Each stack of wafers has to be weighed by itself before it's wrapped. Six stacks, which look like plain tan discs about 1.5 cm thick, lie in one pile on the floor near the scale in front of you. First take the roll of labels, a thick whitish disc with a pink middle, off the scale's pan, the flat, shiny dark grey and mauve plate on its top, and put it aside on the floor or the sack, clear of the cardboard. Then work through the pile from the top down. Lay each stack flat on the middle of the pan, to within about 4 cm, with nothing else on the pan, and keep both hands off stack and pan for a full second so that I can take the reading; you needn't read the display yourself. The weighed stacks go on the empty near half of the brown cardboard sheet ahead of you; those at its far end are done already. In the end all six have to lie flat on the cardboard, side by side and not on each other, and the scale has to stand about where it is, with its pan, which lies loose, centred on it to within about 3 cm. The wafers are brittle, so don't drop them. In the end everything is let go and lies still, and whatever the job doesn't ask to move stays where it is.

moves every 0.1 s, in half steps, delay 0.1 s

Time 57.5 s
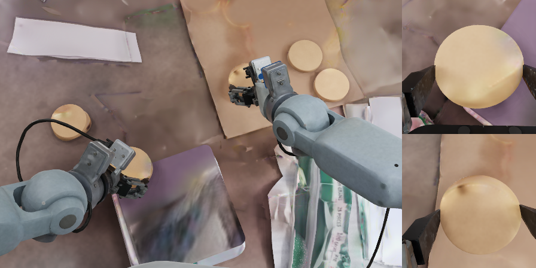C573 R527777373477576561594501534083e596674269 L464762312527589538582499443086e371651254

R537532558500516498490e453520514 L564500444
R538528560500516500490e450518516 L564500446
R539532558498516500490 L564498446
R539536552500512498490 L558500449
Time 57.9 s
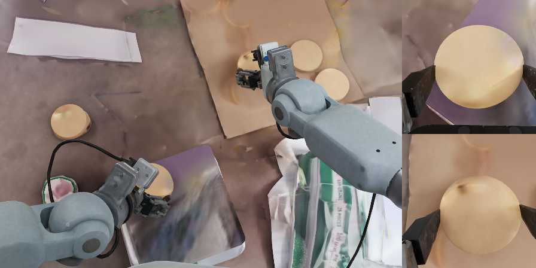C573 R532782383483576562597501525083e588677273 L473762304527589538582499443086e374657254

R532530544500510500490 L551504454
R528528533500508498490 L540504463
R519514520 L525502477
R511516511 L518508484
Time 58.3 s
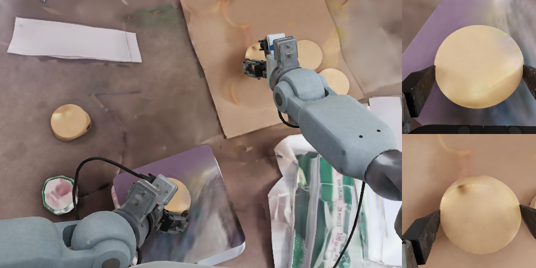C573 R537788391487577563598501519083e579678277 L481762297528589537582498443086e378664254

R505520509 L514514486
R507522507 L514516484
R507518505 L510514487
R509516505 L511512489e507506511
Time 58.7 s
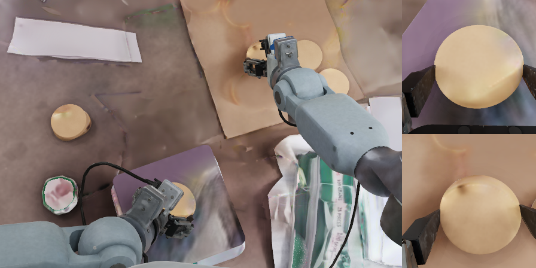C573 R538791393487576563598501518083e574678278 L484765295528589537582498443086e380666254

R505516505 L511512489e508506513
R505516505 L511510493
R505514505 L511510493
R506508503500500500519 L507506495500500498517
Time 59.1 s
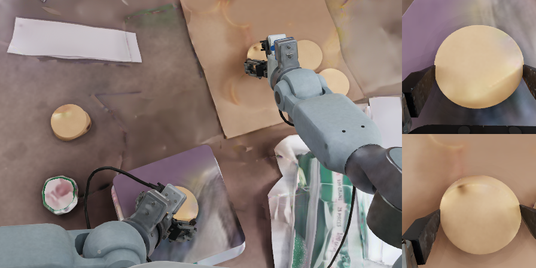C573 R539794394487576563598501518083e570678279 L485767294528589537582498443086e381667255

R504504502500500500519 L505504495500500498517
R502502500500500500516 L503502494500500500514
R498502498500500500505 L501504494
L503502494
